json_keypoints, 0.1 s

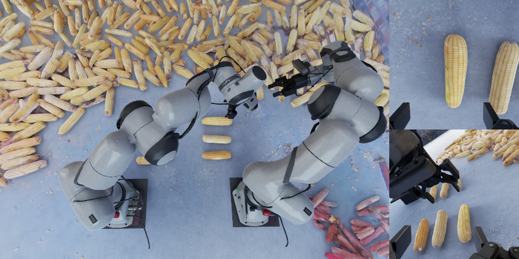R 503 -452 253, -21 92 -33, 86 2 -50, 78. L 436 -222 176, -1 23 -97, -100 -1 0, 88. Camera -9 -48 1165, 32 0 -95, -1 -100 0
{"right": {"points": [528.4, -562.6, 291.7, 460.8, -452.9, 277.4, 545.9, -451.1, 227.8]}, "left": {"points": [436.5, -249.5, 292.4, 381.9, -222.5, 175.8, 490.0, -221.7, 175.4]}}

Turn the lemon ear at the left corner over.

{"right": {"points": [528.3, -562.7, 291.6, 461.0, -452.9, 277.2, 545.7, -451.2, 228.0]}, "left": {"points": [437.7, -242.1, 295.5, 382.7, -213.5, 179.4, 490.7, -210.0, 179.4]}}
